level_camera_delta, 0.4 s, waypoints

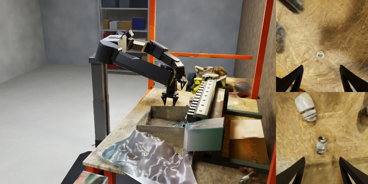R 222 721 1712, -3 100 -5, 88 0 -48, 63. L 318 695 1978, -1 100 0, -93 -1 -37, 68. Base. Camera 797, 0 34 94, 100 0 0

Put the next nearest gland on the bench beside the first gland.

R509439512502500498501 L500500500500500500501 B500500500
